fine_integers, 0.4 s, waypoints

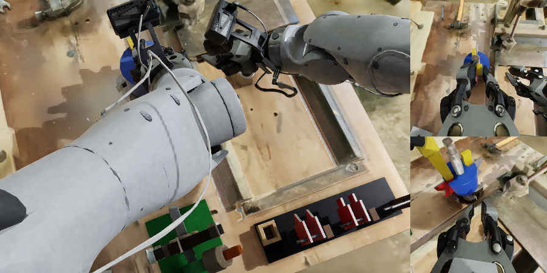R 604 -80 125, 49 71 -50, 82 -57 0, 15. L 582 26 212, 80 11 -59, 14 -99 0, 12. Camera 223 42 798, 30 -9 -95, -29 -96 0
60357,-8033,12545,-21117,-11072,-12102,1549,58199,2616,21240,-27437,-1951,-13869,1244

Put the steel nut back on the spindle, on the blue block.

60344,-8001,12526,-21124,-11085,-12095,1630,58225,2592,20357,-27519,-1900,-13750,0
